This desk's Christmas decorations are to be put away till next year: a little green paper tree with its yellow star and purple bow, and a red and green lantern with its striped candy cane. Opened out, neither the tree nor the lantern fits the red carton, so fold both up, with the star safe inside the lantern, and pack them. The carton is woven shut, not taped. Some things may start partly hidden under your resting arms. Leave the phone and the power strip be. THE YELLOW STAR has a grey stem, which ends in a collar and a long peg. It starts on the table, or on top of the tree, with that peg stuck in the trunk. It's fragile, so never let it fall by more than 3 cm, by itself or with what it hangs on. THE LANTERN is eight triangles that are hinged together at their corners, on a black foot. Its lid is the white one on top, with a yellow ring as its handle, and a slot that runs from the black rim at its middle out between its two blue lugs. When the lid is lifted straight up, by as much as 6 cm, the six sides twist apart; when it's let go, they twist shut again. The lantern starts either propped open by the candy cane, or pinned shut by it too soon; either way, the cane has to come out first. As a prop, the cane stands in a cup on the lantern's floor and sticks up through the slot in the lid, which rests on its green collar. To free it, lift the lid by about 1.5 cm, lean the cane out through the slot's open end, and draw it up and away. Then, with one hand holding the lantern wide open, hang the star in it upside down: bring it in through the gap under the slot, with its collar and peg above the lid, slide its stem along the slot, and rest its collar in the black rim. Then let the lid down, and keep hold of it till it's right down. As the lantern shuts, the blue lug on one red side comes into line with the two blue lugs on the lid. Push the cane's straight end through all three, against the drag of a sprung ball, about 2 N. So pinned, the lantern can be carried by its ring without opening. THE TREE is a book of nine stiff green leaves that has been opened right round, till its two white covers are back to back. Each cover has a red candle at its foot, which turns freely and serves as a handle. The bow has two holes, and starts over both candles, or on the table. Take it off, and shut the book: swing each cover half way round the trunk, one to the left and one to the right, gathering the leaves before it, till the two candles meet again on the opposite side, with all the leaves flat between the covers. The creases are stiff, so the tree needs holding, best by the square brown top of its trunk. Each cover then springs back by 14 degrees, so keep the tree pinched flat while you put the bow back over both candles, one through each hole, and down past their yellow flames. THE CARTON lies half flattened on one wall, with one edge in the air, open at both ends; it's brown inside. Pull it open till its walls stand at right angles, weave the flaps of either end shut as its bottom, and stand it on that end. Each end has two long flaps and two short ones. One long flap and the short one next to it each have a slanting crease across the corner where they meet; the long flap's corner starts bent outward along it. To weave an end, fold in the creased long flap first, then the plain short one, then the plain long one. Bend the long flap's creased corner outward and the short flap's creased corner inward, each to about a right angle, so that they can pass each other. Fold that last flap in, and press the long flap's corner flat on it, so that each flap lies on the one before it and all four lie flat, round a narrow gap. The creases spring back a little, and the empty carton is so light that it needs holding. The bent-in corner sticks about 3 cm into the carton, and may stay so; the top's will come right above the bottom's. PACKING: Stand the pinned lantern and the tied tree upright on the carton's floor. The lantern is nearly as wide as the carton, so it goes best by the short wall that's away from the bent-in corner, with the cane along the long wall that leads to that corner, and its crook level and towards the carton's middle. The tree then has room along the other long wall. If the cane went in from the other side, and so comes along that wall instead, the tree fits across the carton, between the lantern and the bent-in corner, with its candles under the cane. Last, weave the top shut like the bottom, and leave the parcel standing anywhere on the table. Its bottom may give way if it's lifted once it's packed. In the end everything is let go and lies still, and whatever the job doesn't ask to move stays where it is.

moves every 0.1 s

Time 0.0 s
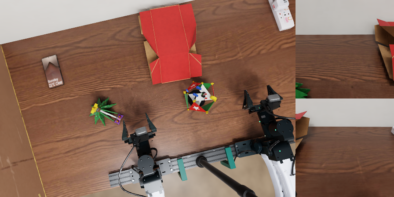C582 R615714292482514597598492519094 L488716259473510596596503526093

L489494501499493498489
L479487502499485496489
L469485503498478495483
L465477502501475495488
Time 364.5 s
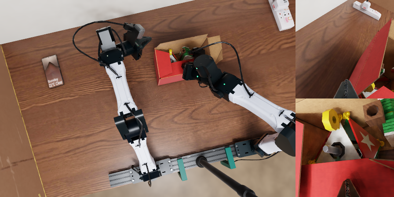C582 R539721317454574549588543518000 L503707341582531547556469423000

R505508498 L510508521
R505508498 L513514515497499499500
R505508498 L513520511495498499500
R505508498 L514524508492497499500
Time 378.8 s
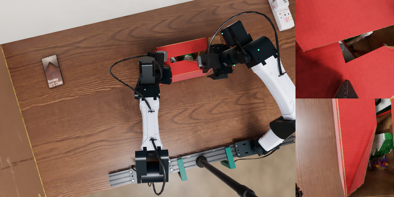C582 R559703312460592505482487597083 L523723314552565555584448482000

R522490518508493505500 L497526486492499502500
R530500519511490505500 L497526486492499502500
R536500518513487505493 L496526486492499502500
R536498515514485505493 L496526486492499502500
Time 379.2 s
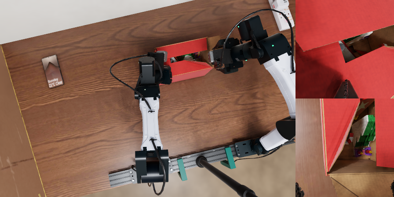C582 R570703319456589512477476594079 L523723314552565555584448482000

R523497509511487505500 L497526486492499502500
R518497507510488505500 L497526486492499502500
R515498506508488505500 L496526486492499502500
R517499507508490504500 L496526486492499502500
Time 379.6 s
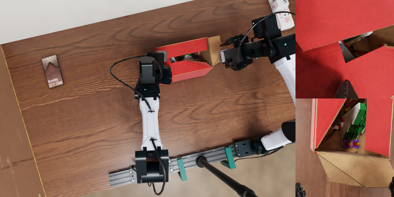C582 R577702323452586517468465588077 L523723314552565555584448482000

R515499506507491504500 L497526486492499502500
R512499504506491503493 L497526486492499502500
R509499504506492503493 L497526486492499502500
R508500504506493502500 L497526486492499502500
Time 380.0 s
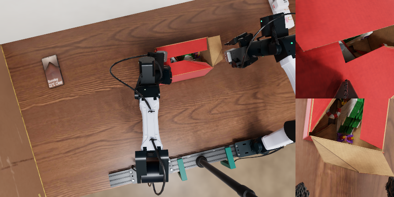C582 R581703325449584520463458583071 L523723314552565555584448482000

R508500502505493502500 L496526486492499502500
R508500502504493502500 L496526486492499502500
R508499503504494502500 L497526486492499502500
R506500503504495502500 L497526486492499502500
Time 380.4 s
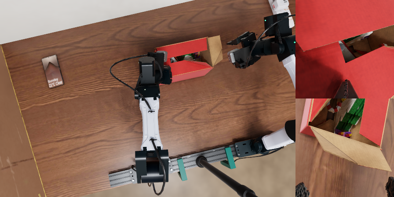C582 R584703326448583521458454579071 L523723314552565555584448482000

R504500502502496502500 L496526486492499502500
R502501499501497502500 L497526486492499502500
L497526486492499502500
L497526486492499502500
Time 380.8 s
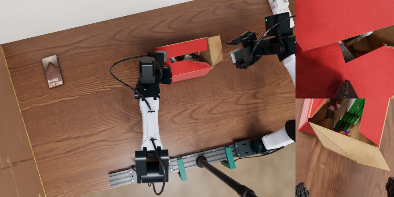C582 R584703327448583521456453577071 L523723314552565555584448482000

L496526486492499502500
L496526486492499502500
L497526486492499502500
L497526486492499502500
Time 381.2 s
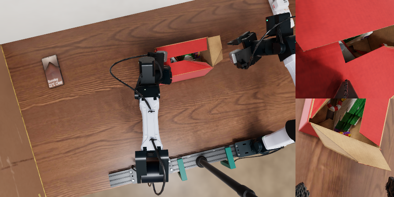C582 R584703326447582520456453577071 L523723314552565555584448482000

L497526486492499502500
L497526486492499502500
L496526486492499502500
L497526486492499502500
L497526486492499502500
R494510502499500499500 L497526486492499502500
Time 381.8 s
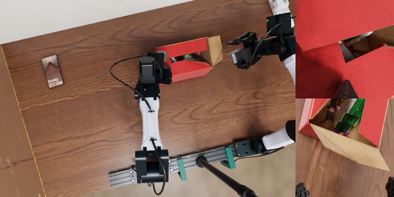C582 R584703327446581521457452576071 L523723314552565555584448482000

R488519502498499498500 L497526486492499502500
R485524501497499497500 L496526486492499502500
R485527500495499496500 L497526486492499502500
R490523500495501496500 L497526486492499502500
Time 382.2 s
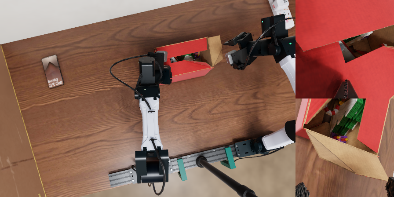C582 R581705327445581521455450574071 L523723314552565555584448482000

R492525502495502497500 L497526486492499502500
R492526504495502497500 L497526486492499502500
R491526503495502497500 L497526486492499502500
R493524502495502497500 L497526486492499502500
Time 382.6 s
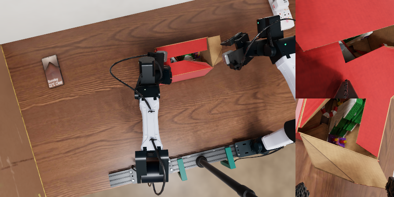C582 R579708328445581522455449574071 L523723314552565555584448482000

R495524502494503498500 L496526486492499502500
R496524504495503498500 L497526486492499502500
R496523504495503498500 L497526486492499502500
R496523504495503498500 L497526486492499502500
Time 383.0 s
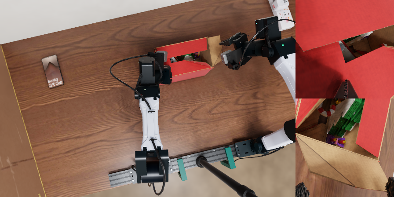C582 R578709329445580523457448574071 L523723314552565555584448482000

R495524505495503498500 L497526486492499502500
R495523503495503498500 L497526486492499502500
R496521501495502497500 L496526486492499502500
R497519500494502497500 L497526486492499502500
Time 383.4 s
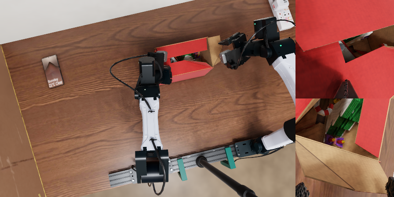C582 R578711330444579524458448574071 L523723314552565555584448482000

R497518501495501497500 L497526486492499502500
R497518501495501497500 L497526486492499502500
R497518501495501497500 L497526486492499502500
R497517501495501497500 L496526486492499502500
R497517501495501497500 L496526486492499502500
R498513501496501497500 L497526486492499502500
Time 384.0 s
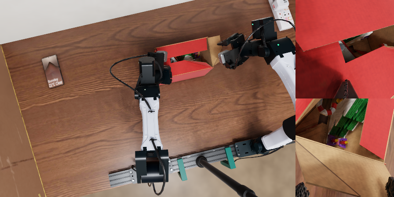C582 R577713330445580523458450575071 L523723314552565555584448482000

R498509501497501498500 L497526486492499502500
R498508501498501498500 L496526486492499502500
R498508501498501498500 L496526486492499502500
R498508500497501498500 L497526486492499502500
R498508500497501498500 L497526486492499502500
R498508501498501498500 L496526486492499502500
R498508501498501498500 L496526486492499502500
R498508500497501498500 L497526486492499502500
R498508500497501499500 L497526486492499502500
R498507501498501499500 L497526486492499502500
R498507501498501499500 L497526486492499502500
R498508500497501499500 L497526486492499502500
R498508500497501498500 L497526486492499502500
R498507500498501499500 L496526486492499502500
R498507501498501499500 L496526486492499502500
R499508500497501498500 L497526486492499502500
R498508500497501498500 L497526486492499502500
R498510501 L497526486492499502500
R497513501 L497526486492499502500
R496515501498501499500 L497526486492499502500
R497515500498501499500 L496526486492499502500
R498514498496501498500 L496526486492499502500
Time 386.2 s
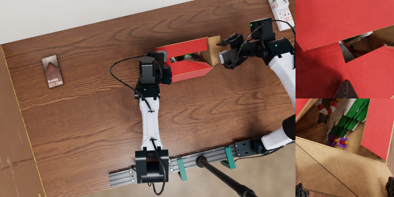C582 R577715330445580523458449575071 L523723314552565555584448482000

R498510499497501498500 L497526486492499502500
R498509500497501498500 L497526486492499502500
R498509500497501498500 L497526486492499502500
R498509500497501498500 L496526486492499502500
R498509500497501498500 L496526486492499502500
R498509500497501498500 L497526486492499502500
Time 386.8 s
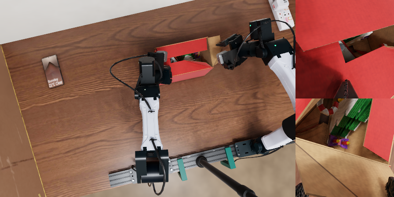C582 R577715330445581523458450576071 L523723314552565555584448482000

R499507500 L497526486492499502500
R500503501 L497526486492499502500
L496526486492499502500
L497526486492499502500
L497526486492499502500
R499492503497507502494 L496526486492499502500
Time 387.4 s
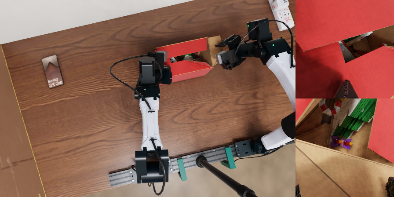C582 R576717330446582521457452577071 L523723314552565555584448482000

R497484505494512504494 L496526486492499502500
R495481505491517505492 L497526486492499502500
R494483505490519506495 L497526486492499502500
R494486504489520506492 L497526486492499502500
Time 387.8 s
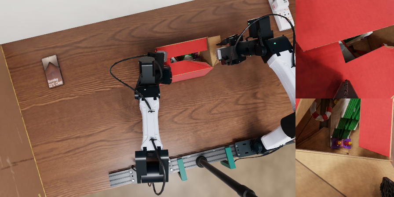C582 R576714330447582521472460587060 L523723314552565555584448482000

R495488504488521507494 L496526486492499502500
R494488504488521507494 L496526486492499502500
R493489504488522507500 L497526486492499502500
R492490504488522507500 L497526486492499502500
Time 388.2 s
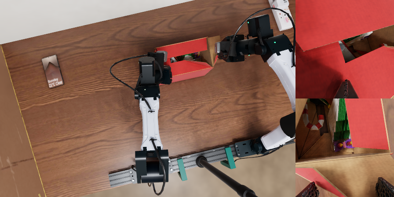C582 R575712331448583521493471595053 L523723314552565555584448482000

R491491504488522507500 L496526486492499502500
R491492504488522507500 L497526486492499502500
R491493504488521507500 L496526486492499502500
R492494507490518506493 L496526486492499502500
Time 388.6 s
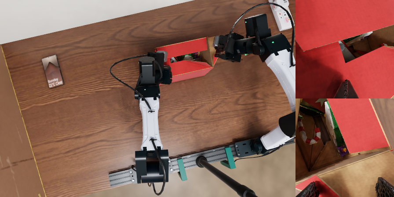C582 R572711331449583522514483598051 L523723314552565555584448482000

R492496509492514505493 L497526486492499502500
R493497511496509504491 L497526486492499502500
R494498511499504502494 L496526486492499502500
R499497514503498502492 L497526486492499502500
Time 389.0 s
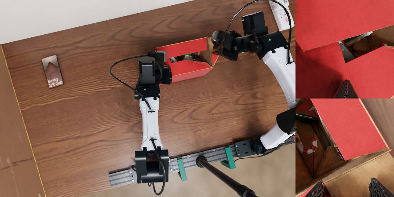C582 R570712334449583521524490597040 L523723314552565555584448482000

R504495517506494502494 L497526486492499502500
R504495515510488500493 L496526486492499502500
R504495513513483499500 L496526486492499502500
R503494509511486499500 L497526486492499502500
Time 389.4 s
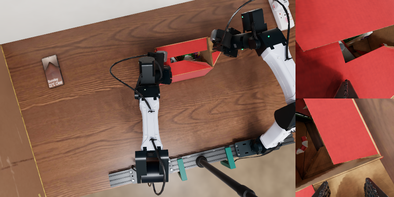C582 R570713337448583522516485597033 L523723314552565555584448482000

R503494506508490500500 L497526486492499502500
R506488502504497507500 L497526486492499502500
R509483498500502513500 L496526486492499502500
R511479496497506518505 L496526486492499502500
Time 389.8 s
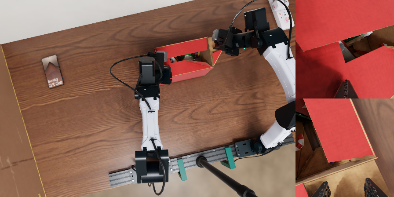C582 R572713338443580522513483598033 L523723314552565555584448482000

R510474492495508521505 L496526486492499502500
R508468490494508523505 L497526486492499502500
R507466489494508524500 L496526486492499502500
R506468490494508524500 L497526486492499502500
